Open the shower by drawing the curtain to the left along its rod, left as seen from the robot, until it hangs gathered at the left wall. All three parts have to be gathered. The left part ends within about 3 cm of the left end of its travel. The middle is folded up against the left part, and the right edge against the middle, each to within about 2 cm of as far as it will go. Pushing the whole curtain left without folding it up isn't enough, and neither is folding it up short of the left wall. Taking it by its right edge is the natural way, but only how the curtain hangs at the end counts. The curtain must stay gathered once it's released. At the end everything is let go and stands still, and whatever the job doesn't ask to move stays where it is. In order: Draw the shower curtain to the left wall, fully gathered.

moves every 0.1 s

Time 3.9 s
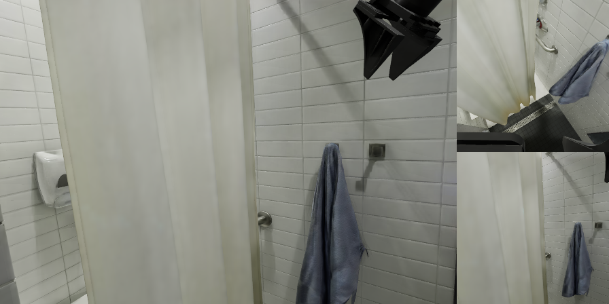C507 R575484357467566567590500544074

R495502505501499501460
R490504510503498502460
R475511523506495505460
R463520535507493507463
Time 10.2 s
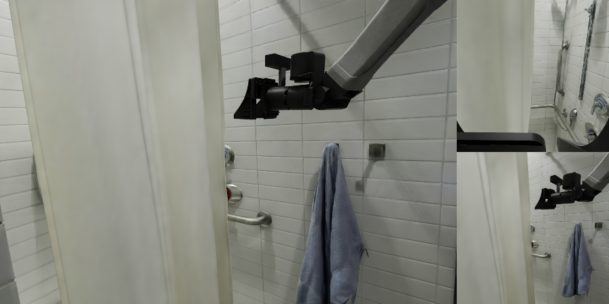C507 R513496414426492566567498575060

R468544538491492493500
R453550532489493492500
R448548521489493492500
R449547512489494492500
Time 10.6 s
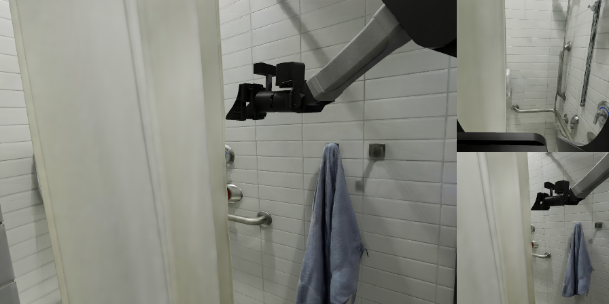C507 R508497429424492564565498576059

R500500500500500500500
R500500500500500500500
R510507495
R505497502
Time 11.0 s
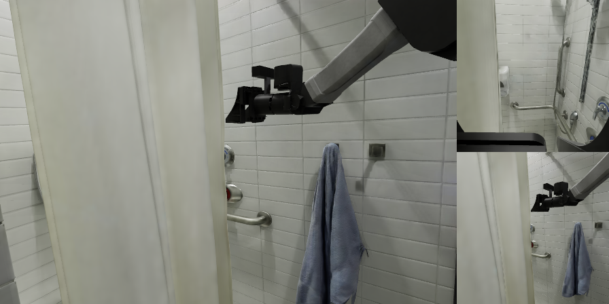C507 R507499429424494565565499576060

R503495502
R500495500
R499496499
R498496499
R498496499
R501498496
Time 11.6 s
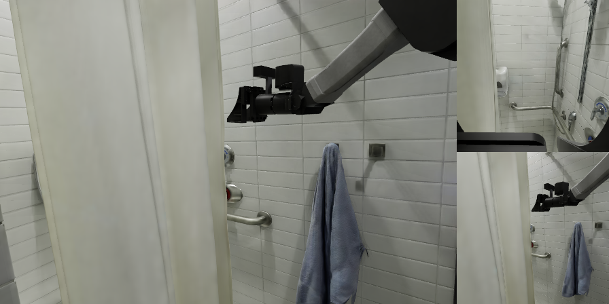C507 R508499429424493565565498576060

R503500493500498499500
R504508484498497498500
R504513477497496497500
R497517474496496497500
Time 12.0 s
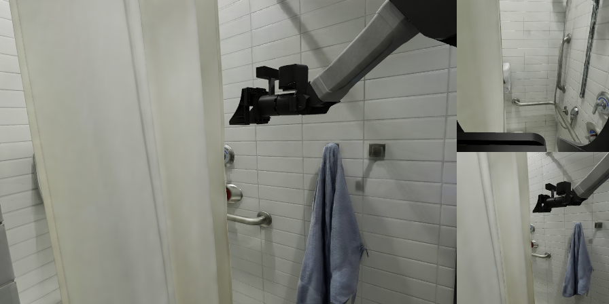C507 R510502425423497564564500577060

R489518474497496497500
R477515484497496498500
R467514492497496498500
R461510501498496498500
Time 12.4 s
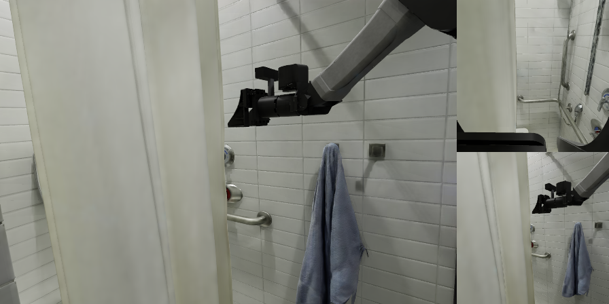C507 R506500422422496562562499578060

R459517509497497497500
R467538512493499495500
R474558512489500492500
R481566509487501490500
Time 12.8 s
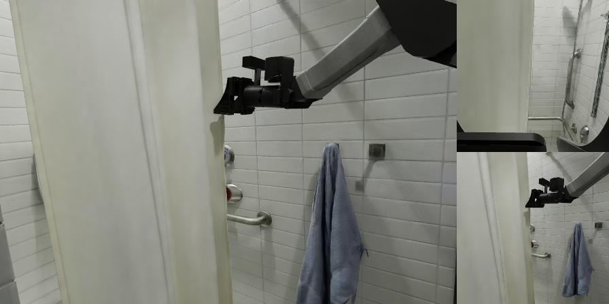C507 R497493426420489559560497580060

R484563506487501491500
R488554501489501492500
R489545499491500493500
R490542498492500494500
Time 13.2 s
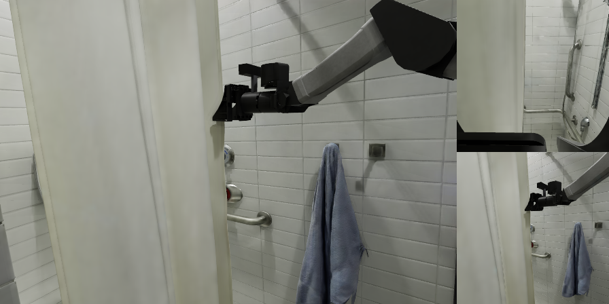C507 R496497427420493560560498580060

R490541498492500494500
R490543497492500494500
R491544497492500494500
R492542497492500494500
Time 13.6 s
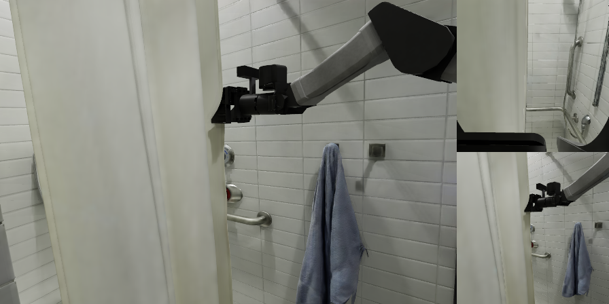C507 R495501427420496560560499580060

R495534498494500495500
R499518500497501497500
R502500502
R502489503
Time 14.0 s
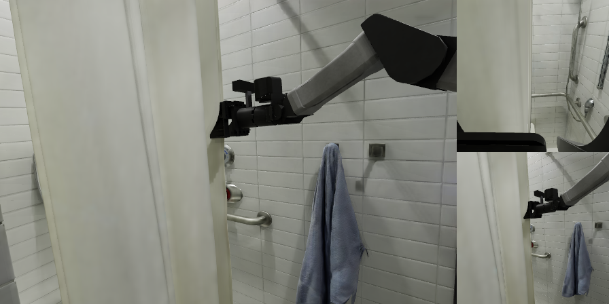C507 R493511426420504560560502580060

R502487503503500501500
R501488502503500501500
R501489502
R501494501
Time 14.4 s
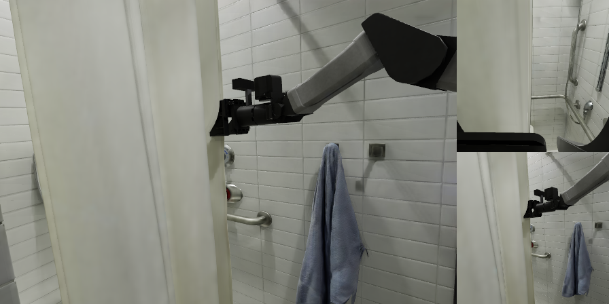C507 R493509426420503561561501580060

R501494501
R501495500
R500495500
R500495499
R500495499
R500495499
R500495499
R500495499
R500496499
R500496499
R500496499500500501495
R500496500500500501495
R500496500501500501495
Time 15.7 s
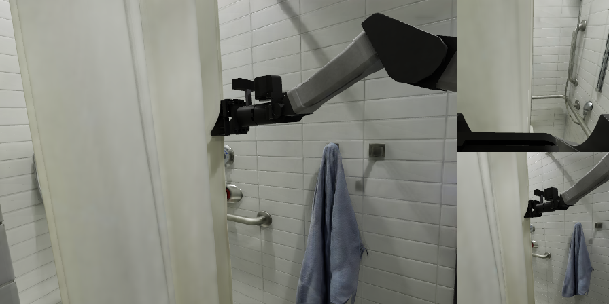C507 R493509426420503561561501580053

R500496499500500501495
R500496499500500501495
R500498499500500500495
R500498499500500500495
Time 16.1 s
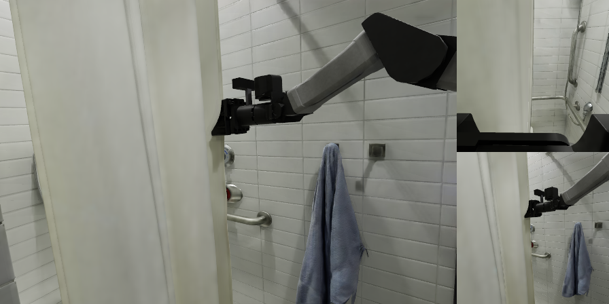C507 R493508426420502561561500580041

R500498500500500500495
R501499500500500500495
R500500500500500500495
R500500500500500500495
